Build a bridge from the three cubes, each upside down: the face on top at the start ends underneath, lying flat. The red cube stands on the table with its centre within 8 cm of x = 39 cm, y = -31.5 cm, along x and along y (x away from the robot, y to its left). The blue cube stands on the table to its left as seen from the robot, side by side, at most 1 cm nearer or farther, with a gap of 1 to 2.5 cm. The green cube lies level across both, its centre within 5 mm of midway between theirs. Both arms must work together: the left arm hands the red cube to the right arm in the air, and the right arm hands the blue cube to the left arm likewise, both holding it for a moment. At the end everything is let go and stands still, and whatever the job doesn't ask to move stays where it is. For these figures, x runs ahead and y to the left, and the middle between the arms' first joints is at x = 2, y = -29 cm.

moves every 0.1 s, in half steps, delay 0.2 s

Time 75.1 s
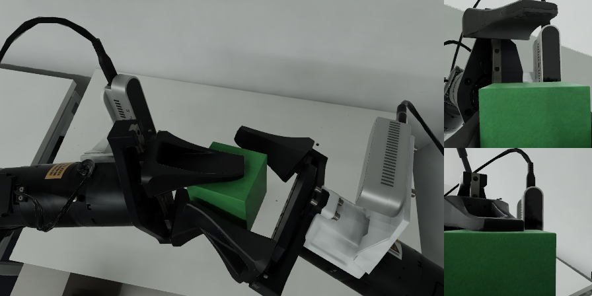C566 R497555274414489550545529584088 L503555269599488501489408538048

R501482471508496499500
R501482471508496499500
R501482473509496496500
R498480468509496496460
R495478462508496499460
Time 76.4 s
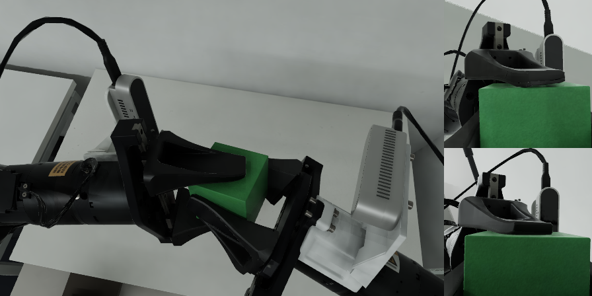C566 R496554272414489549544530585049 L503556269599488499490409539048

R503482473510500498490
R503482475509500496490 L501500504
R503482475509500496490 L501500506
R503482475510500498490 L501500504
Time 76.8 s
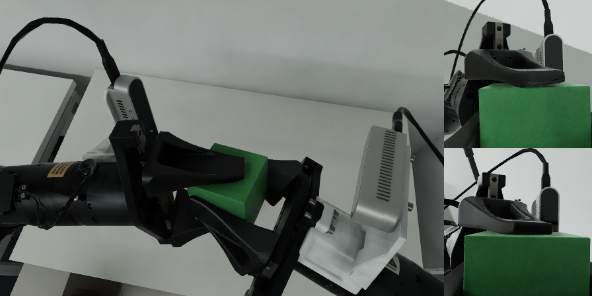C566 R496554271414489549544530585049 L503556268599488499489408539048

R503482475510500498490 L501500504
R503482475509500496490 L501500506
R505482475509500496490 L501500506
R505482475510500498490 L501500506
R503482475510500498490 L501500506
R503482475509500496490 L501500506
R503482475509500496490 L501500504
R503482475510500498490 L501500504
R503482475510500498490 L501500504
R503482475509500496490 L501500504
R503482475509500496490 L501500504
R505482475510500498490 L501500504
R503482475510500498490 L501500504
R503482475509500496490 L501500504
R503482475509500496490
R503482475510498498490
R503482475510498498490 L501500504498498500540
R503482475509498496490 L500500502500498500540
R501482473509498496490 L500500500500500500534
R501482473508498499490 L500502488500506500514
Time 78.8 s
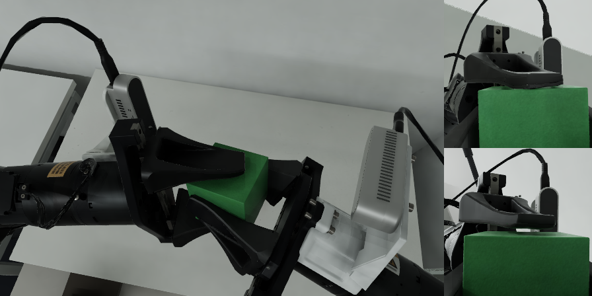C566 R496554272414489550545529585048 L503555270599488503488408538073

R501482473508498499490 L501502484500508500500
R503482473508498499490 L501502484500508500500
R503482473508498499490 L501502484498510500500
R503482471508498499490 L501504482498510500500
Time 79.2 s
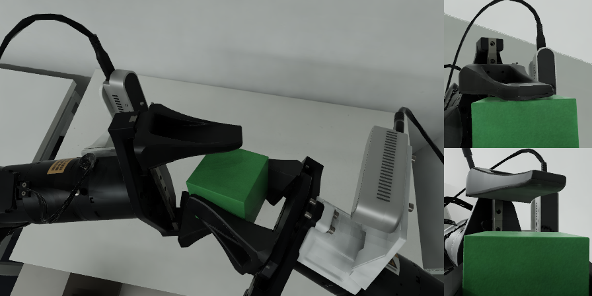C566 R496554272414489550545529584048 L503555271599488505487408538087

R503482471508498499490 L487504482498510500500
R503482473508498499490 L470506483498508502500
R516486465507496497490 L448508481498506502500
R527488458507496497490 L432508474498504500500
R534514465506494487490 L439506469496502501500
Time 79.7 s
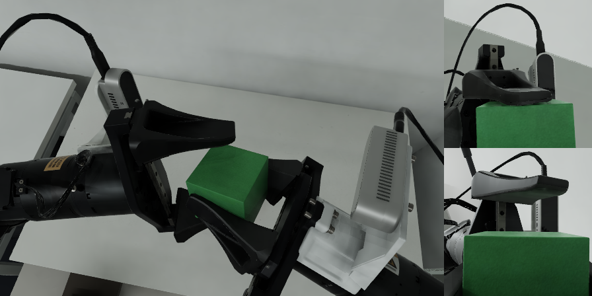C566 R496554272414489550546529584048 L499556273599489508487408537087

R533536469506492477490 L451506466496504501500
R512574500501488459490 L468506471494504501500
R494602523498486445490 L480508477494506501500
R482628546494484436490 L490508479494508501500
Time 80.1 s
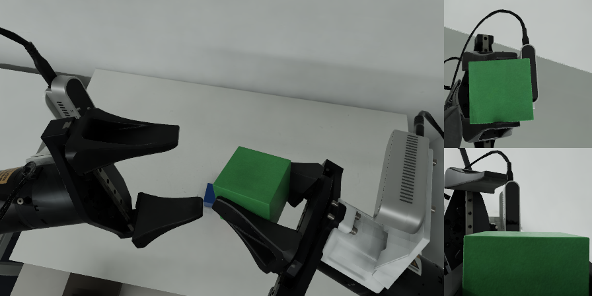C566 R502560272413497549547526585048 L489556271599488512485408536087

R480640559491484432490 L497510482494510501500
R484644556493482430490 L501510482494512501500
R487642549495480432490 L503510481494512501500
R494640542496478434490 L503508481494512501500
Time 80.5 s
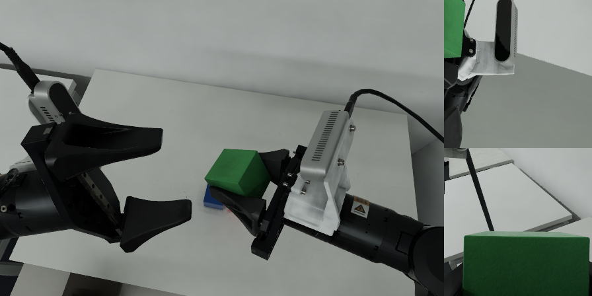C566 R499587285415533540547517586048 L488556271598488514484408536087

R499636537496478434490 L503506481494512501500
R506636533498474435490 L503506481494512501500
R512634530498474435490 L503506481496512501500
R517632525498472437490 L503506481496512501500
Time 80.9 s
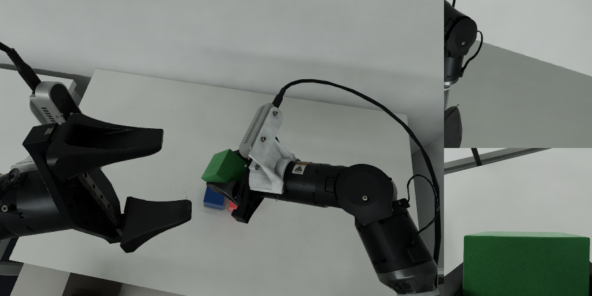C566 R497620295431569523539508592048 L488556271598488514484408536087

R520630523499470439490 L503506481496512501500
R523616512499472449490 L503506481494512501500
R523602506498474458490 L503506481494512501500
R520572498501480473490 L503506481496512501500
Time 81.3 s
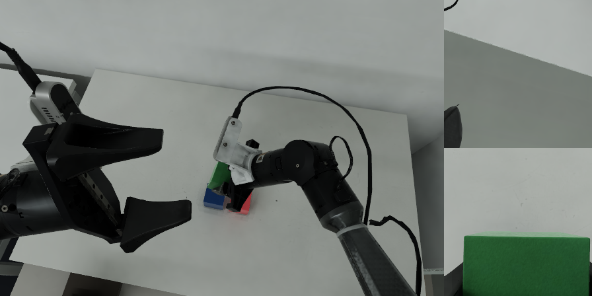C566 R499646299450586509528507596048 L488556271598488514484408536087

R516546497505484483490 L503506481496512501500
R512516498510490490490 L503506483496512501500
R511502496511492492490 L503506481494512501500
R511486494511492494490 L503506481494512501500
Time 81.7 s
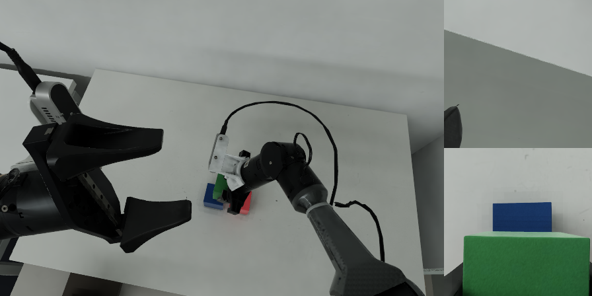C566 R500664299459591500522510597048 L488557271598489514484408536087

R511476494511492496490 L503506483494512501500
R509468494511492496490 L503506483496512501500
R509462494511494496490 L503506483496512501500
R509460494509494496490 L503506483496510501500
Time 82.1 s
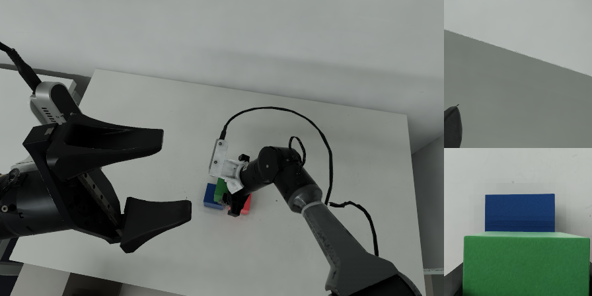C566 R501668299460592500521509597048 L488557271598489514484408536087

R507458493509494496490 L501506484494510501500
R507458493509494496490 L501506484494510501500
R507456493509494496490 L503506483496510501500
R509456492509494496490 L503506483496510501500
R509456492509494496490 L501506484496510501500
R509456492509494496490 L501506486494510501500
R509456492509494496490 L501506486494510501500
R509456492509494496490 L503506483496510501500
R507460495510496498490 L503506483496510501500
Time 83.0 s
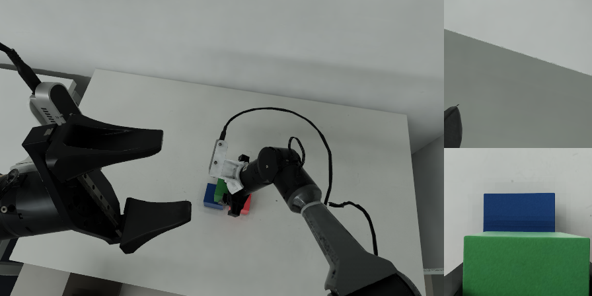C566 R501668299460592500521509597048 L488556271598488514484408536087

R505470495508496499490 L503506483496510501500
R503484495 L501506486494510501500
R503492495 L501506486494510501500
R503494495 L501506486496510501500
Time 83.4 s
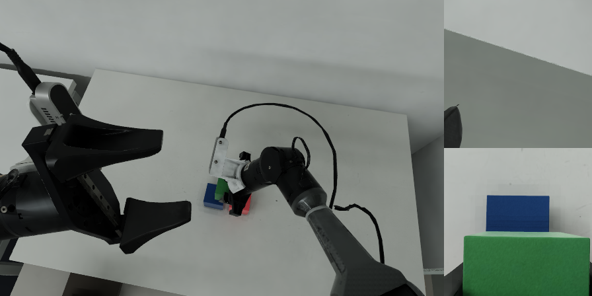C566 R501663299461592504520504598048 L488556271598488514484408536087

R503494495 L503506483496510501500
R503494495 L503506483496510501500
R501492496 L503506485494510501500
R501492496 L501506486494510501500
R502494498 L501506486496510501500
R502494498 L501506486496510501500
R502494498 L503506485496510501500
R502494498 L503506483496510501500
R502494498 L503506483494510501500
R504504497501500496490 L501506486494510501500
R504516497501500494490 L501506486496510501500
R503522495501502492490 L501506486496510501500
